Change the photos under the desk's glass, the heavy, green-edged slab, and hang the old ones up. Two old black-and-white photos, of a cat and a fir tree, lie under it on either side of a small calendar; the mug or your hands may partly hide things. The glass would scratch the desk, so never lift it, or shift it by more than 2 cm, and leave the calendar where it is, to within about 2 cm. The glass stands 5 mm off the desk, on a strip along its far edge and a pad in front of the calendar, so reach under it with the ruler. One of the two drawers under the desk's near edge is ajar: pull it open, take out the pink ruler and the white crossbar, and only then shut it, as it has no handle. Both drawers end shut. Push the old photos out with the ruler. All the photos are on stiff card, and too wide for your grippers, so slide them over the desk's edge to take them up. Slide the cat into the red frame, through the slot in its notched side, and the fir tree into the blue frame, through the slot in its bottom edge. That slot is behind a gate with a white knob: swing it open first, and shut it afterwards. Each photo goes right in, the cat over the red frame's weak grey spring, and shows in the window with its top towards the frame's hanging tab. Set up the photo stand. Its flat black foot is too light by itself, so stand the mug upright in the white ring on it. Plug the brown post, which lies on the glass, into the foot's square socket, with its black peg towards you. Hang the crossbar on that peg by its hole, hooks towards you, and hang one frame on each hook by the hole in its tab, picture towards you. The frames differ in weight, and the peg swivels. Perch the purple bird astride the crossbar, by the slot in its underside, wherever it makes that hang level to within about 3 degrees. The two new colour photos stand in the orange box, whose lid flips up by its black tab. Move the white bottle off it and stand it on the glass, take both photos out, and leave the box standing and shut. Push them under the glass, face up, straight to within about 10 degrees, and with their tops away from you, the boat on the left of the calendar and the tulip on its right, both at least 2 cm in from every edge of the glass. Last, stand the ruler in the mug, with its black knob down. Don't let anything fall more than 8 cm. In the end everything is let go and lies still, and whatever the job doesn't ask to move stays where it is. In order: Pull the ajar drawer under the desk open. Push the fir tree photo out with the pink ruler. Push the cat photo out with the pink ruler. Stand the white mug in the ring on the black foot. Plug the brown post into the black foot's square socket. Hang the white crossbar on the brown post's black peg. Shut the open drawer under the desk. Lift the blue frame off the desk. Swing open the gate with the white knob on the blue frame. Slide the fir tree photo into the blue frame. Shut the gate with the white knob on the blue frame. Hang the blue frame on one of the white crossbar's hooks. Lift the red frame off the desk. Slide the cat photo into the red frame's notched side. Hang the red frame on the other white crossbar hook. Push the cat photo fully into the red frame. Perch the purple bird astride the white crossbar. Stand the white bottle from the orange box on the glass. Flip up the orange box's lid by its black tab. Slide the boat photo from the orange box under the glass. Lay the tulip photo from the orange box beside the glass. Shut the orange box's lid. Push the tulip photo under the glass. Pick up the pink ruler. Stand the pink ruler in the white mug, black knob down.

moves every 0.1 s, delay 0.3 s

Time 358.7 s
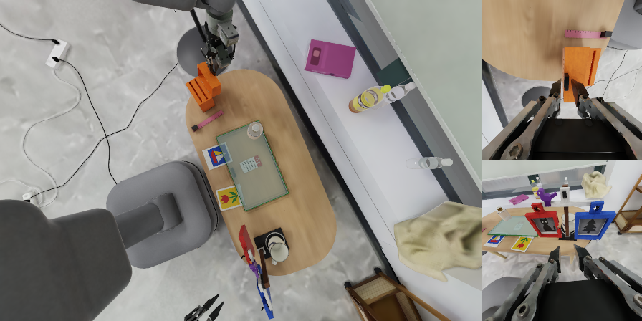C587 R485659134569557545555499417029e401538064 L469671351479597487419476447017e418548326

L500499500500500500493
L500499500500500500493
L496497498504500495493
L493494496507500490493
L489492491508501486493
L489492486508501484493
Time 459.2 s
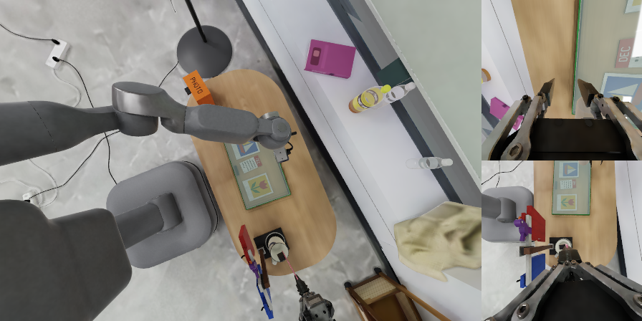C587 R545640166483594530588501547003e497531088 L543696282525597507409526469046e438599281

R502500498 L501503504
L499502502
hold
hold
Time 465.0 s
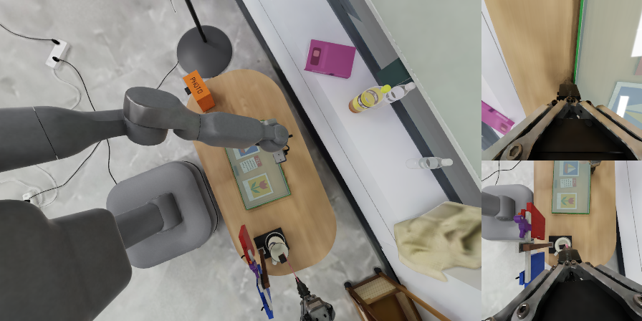C587 R545641164483594530588500548003e496531087 L543711282523597509409525466000e446595276

L492506498
L490507498
L488507497
L486507496
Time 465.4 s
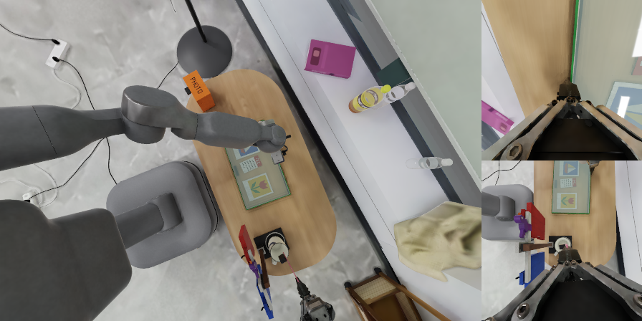C587 R545641164483594530588500548003e496531087 L542711282524597509409525466000e444596277

L484508495e494501508
L483508495499501503500e494501508
L482508495499501503500
L482509495499500503500
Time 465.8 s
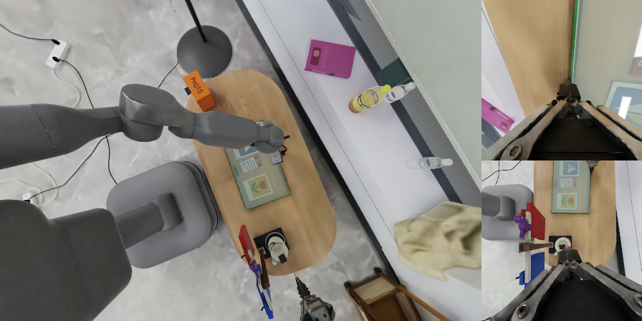C587 R545641164483594530588500548003e496531087 L541711282525596510410527466000e442597279

L484509495499500503500
L486509496499500503500
L487510496499500503500
L487510496499500503500
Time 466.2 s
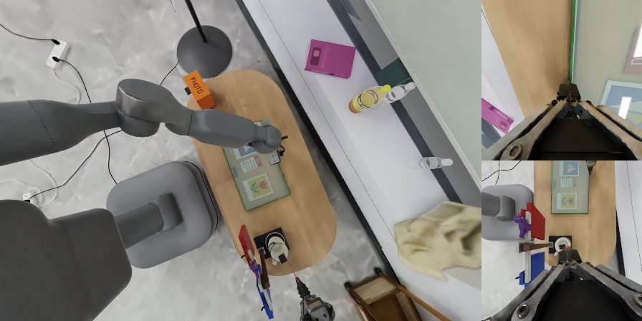C587 R545641164483594530588500548003e496531087 L539711281525596510410527467000e440597281

L487510496499500503500
L487510496499500503500
L487510496499500503500
L487510496499500503500
L484510495499500503500
L482510495499500503500
L488507497499500503500
L496504499499500503500
L501501501499500503500
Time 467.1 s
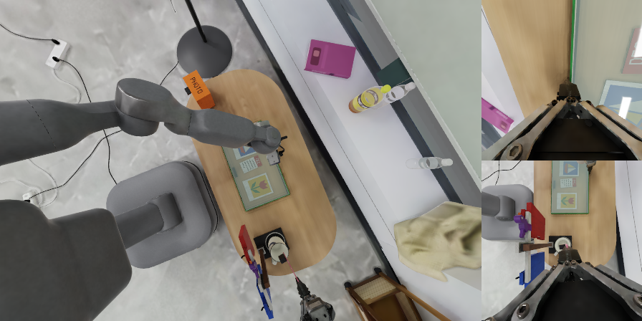C587 R545641164484594530588500548003e496531087 L539711281525596510410527467000e440597282

L506497503
L507487504
L507478504
L507474503
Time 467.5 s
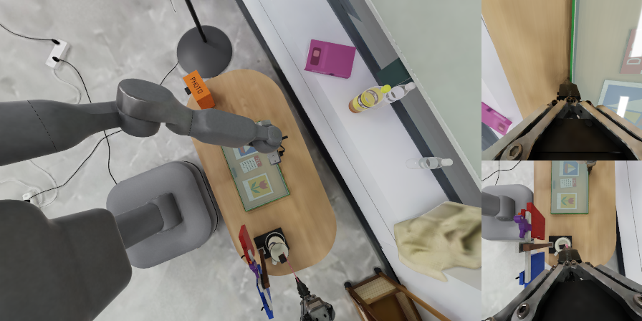C587 R545641164484594530588500548003e496531087 L539711281523597508409524467000e441597281

L507474502
L505484501
L503494501
hold
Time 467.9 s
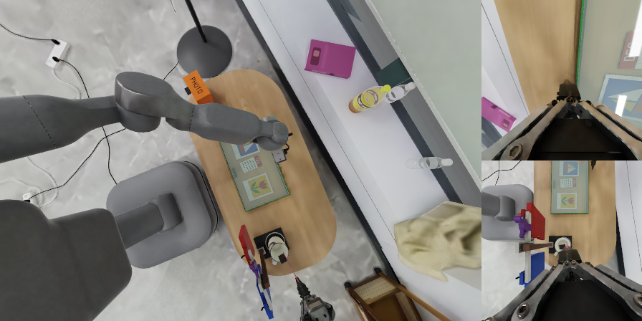C587 R545641164484594530588500548003e496531087 L541703282522597508409524466000e442594284

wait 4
R498505500 L499485501
R496509500501501500498 L500470501
R495508500 L505473499
R495516499 L502473497
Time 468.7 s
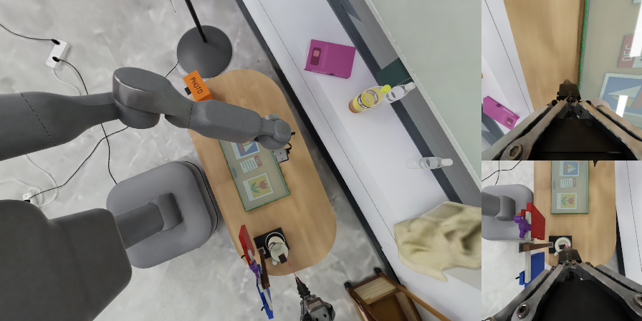C587 R546641164484594531588500548003e496531087 L541700282522597508409524466000e441593286

R497525501 L494469499
R496529499 L496464502500500498500
R496530499 L488468499500499497500
R498531499 L478474500499498496500
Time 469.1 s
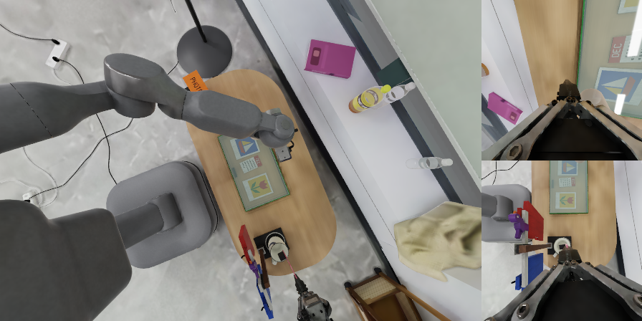C587 R545645165485594532588498547003e497532087 L540689283521597509409523466000e438591292

R497531499 L473479501499499496500e464508519
R497528499e505515507 L471481500499499497500e463510515
R497526499e504515506 L471481497498498496500
R498524501 L471482500498498496500
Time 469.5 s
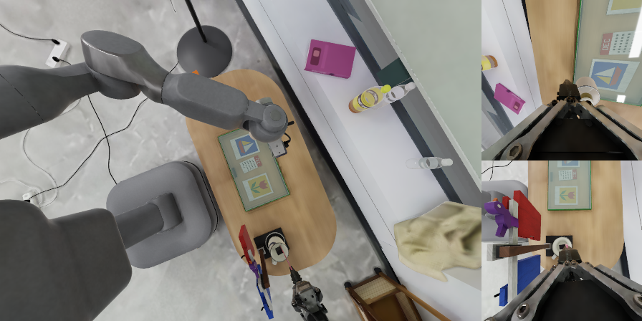C587 R545657165485594532588498547003e500536091 L533677286525596510411527463000e429589301

R498519500 L470483501498498496500
R498513500 L469483501499498496500e459510505
R499510500 L469484501499498496500e456518496
R498506501 L468487499498497496500
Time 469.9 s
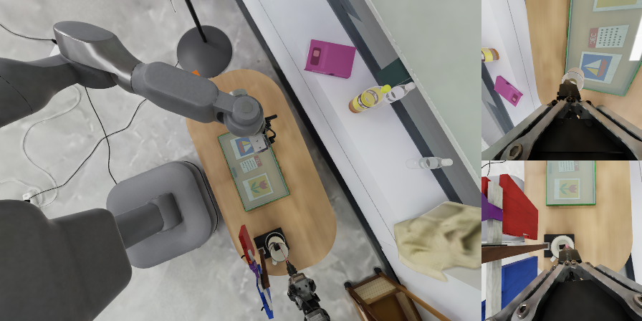C587 R545667164484594532588499547003e502541093 L521670287529595510413530460000e414591307

R498503500 L467488502498497496500
R498502501 L466488502498497496500
R498502501 L466489504499497496500e453508492
R498501501 L465492503499497496500
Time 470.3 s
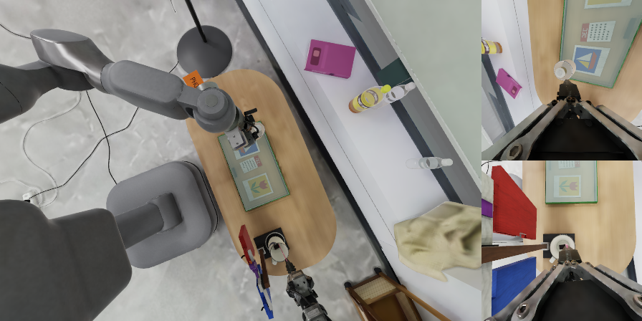C587 R545670164484594531588499547003e502542095 L508665289533594510417534456000e397595307

R498501500 L465493504499497496500
R498501500 L465493504499497496500
R498501500 L467494504499497496500e454501485
R498501501 L471496504499498497500e459504480
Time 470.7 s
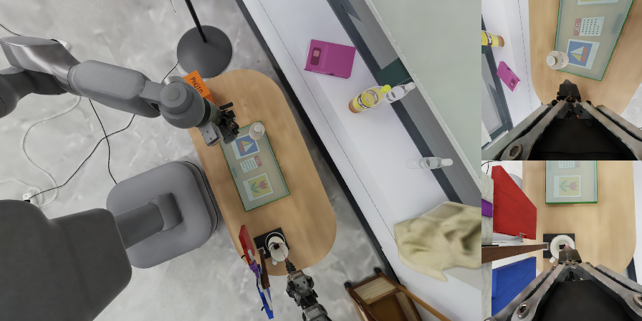C587 R545670164484594531588499547003e502542095 L494661291538592511421538452000e379597305

R498501501 L477498501498498498500
R499501500 L483497502499498498500
R499501500 L485497502500499498500e478505481
R498501501 L488498502e481511476
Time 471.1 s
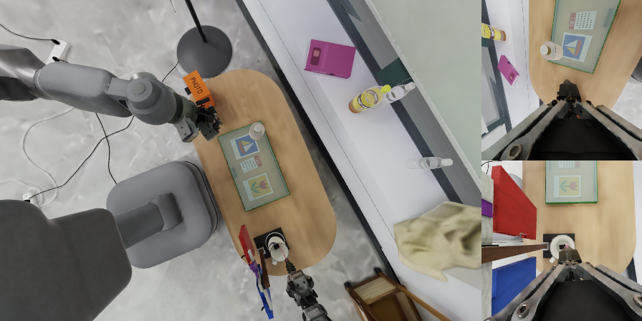C587 R545670164484594531588499547003e502542095 L482659293542590511424541449000e362597300

R498501501 L490499499499498498500
R498501500 L492498501
R498501500 L492499500
R498501501 L493498501e491512476
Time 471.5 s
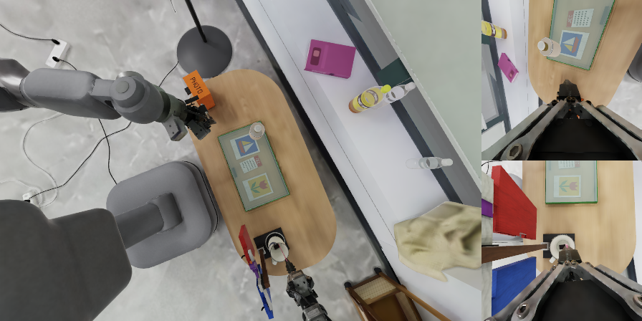C587 R545670164484594532588499547003e502542095 L476658294543589512426543448000e354598294

R498501501 L493498502500499499500e491516470
R499501500 L495499499498498498500
R499501500 L497499501
R498501501
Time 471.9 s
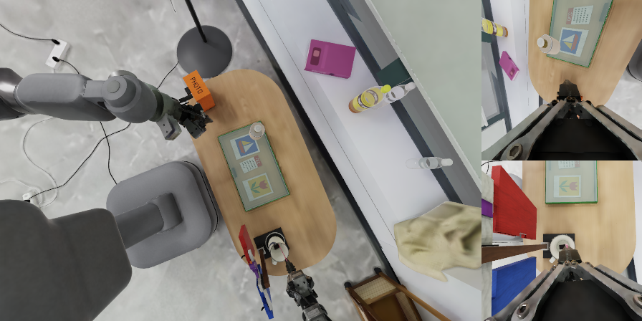C587 R545670164484594532588499547003e502542095 L473658295544589512427544448000e350600289

R498501501 Le501504495
R498501500 Le501504495
R498501500
R498501500
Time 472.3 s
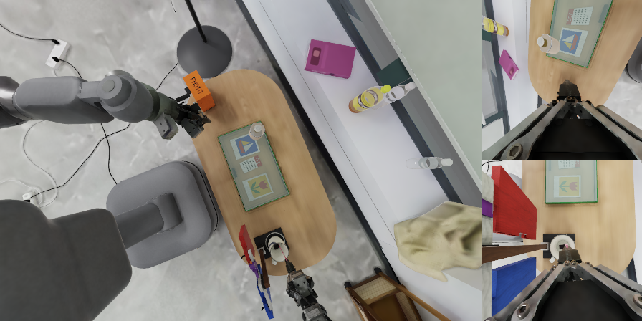C587 R545670164484594532588499547003e502542095 L472658295545589512428544446000e349601285

R498501501
R498501501
R499501500
hold
R498501500
R498501500
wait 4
R499501500501500500522
R499501500501500500522
R499501499500500501517
R501499500500500500506
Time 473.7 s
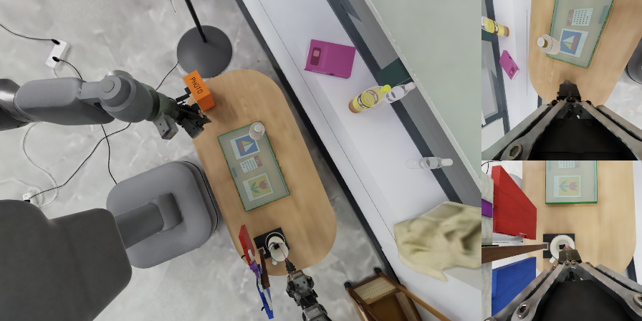C587 R545670164484593532588499547004e502542095 L472658295545588512428544446000e349602283

hold
R502499500
R502499500
R503489498
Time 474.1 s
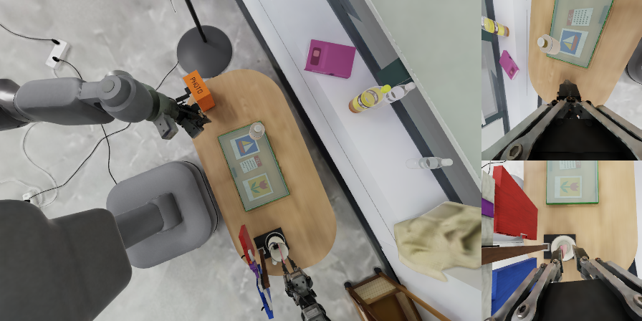C587 R544670164483593532588499547023e502542094 L472658295545588512428544446000e349602283

R504478496
R507467494
R509461494
R509463495
R508468497
R505482499
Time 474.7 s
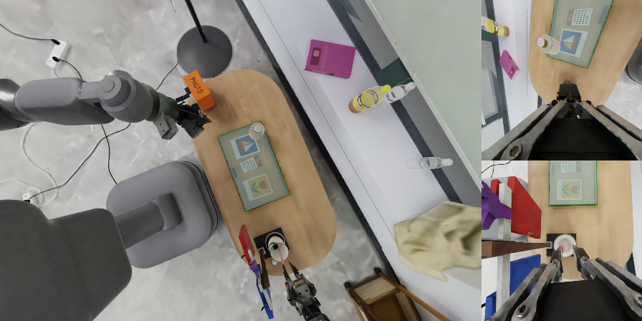C587 R544662162483593532588500548023e500539091 L472658295545588512428544446000e349602283

R504492500
R501498500
R502498499
R502498500
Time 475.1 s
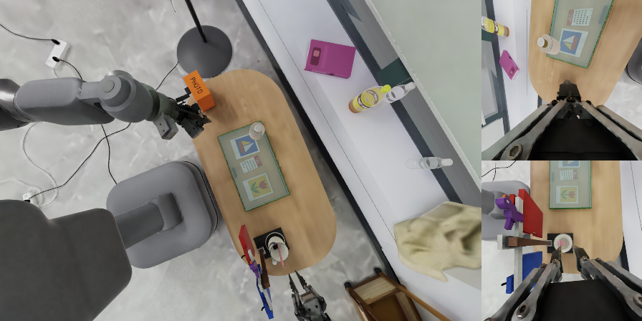C587 R546653161484593532588499547023e497536088 L472658295545588512428544446000e349602283

R502498500
R502498500
R502498499
R502498499
R502499500
R502499500
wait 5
L500500500500500500540
L500500500500500500540
L500500500500500500539
L500500500500500500521
L500500500500500500508
hold
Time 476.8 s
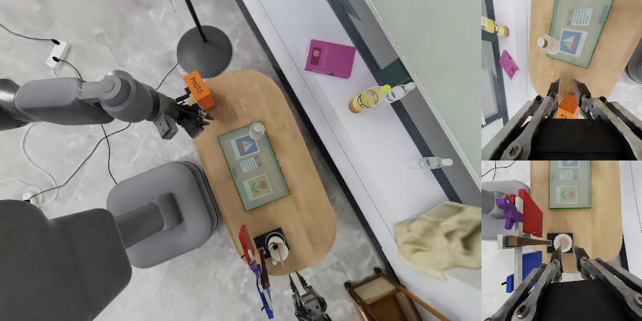C587 R546652161484593532588499547023e497536088 L472658295545588512428544446032e349602283

hold
hold
hold
hold
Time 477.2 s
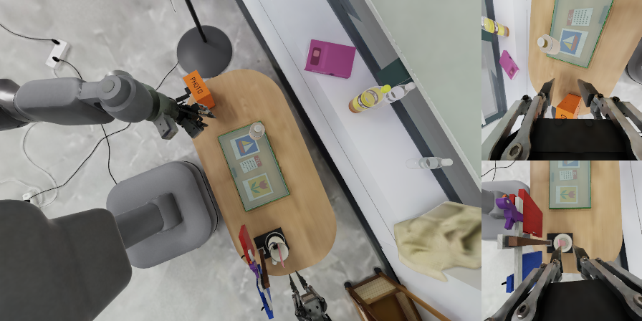C587 R546652161484593532588499547023e497536088 L472658295545588512428544446046e349602283

hold
hold
hold
hold
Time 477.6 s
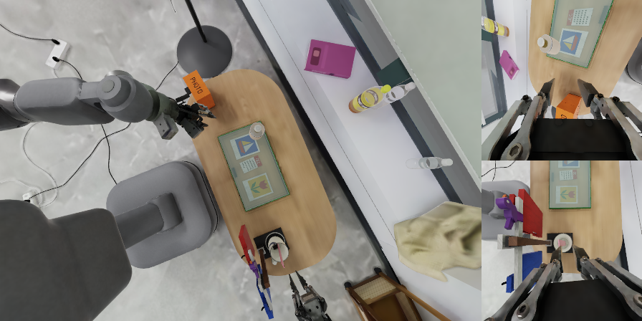C587 R546652161484593532588499547023e497536088 L472658295545588512428544446046e349602283

hold
hold
hold
hold
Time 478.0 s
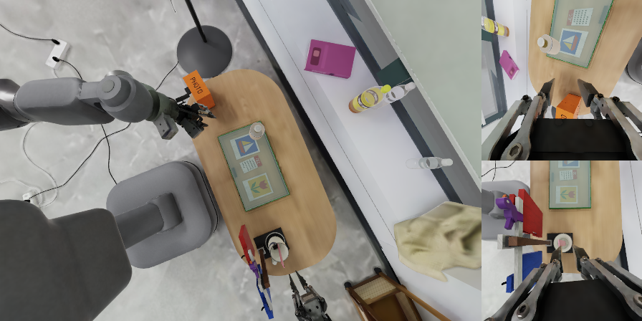C587 R546652161484593532588499547023e497536088 L472658295545588512428544446046e349602283

hold
hold
hold
hold
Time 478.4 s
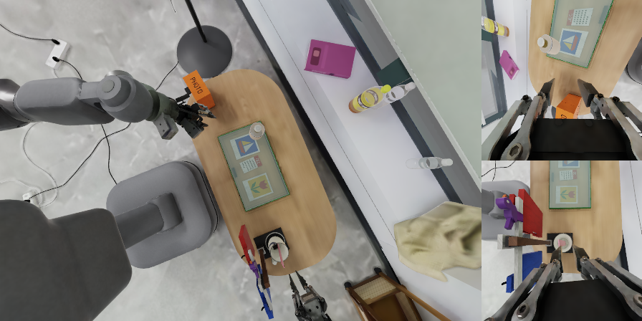C587 R546652161484593532588499547023e497536088 L472658295545588512428544446046e349602283

done
